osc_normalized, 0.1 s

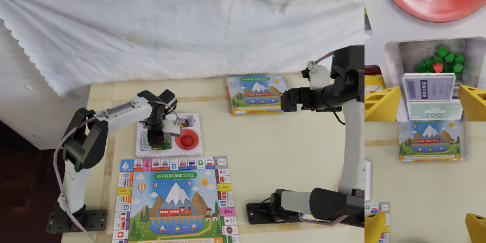R 268 -395 320, 47 0 -88, 0 -100 -1, 94. L 313 70 43, 0 -2 -100, -100 0 0, 65. Camera -116 -10 874, 51 -2 -86, -4 -100 0

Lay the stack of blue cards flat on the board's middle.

[0.000, 0.000, 0.000, 0.000, 0.000, 0.000, -1.00, 0.000, 0.000, -0.002, 0.000, 0.000, 0.000, -0.41]
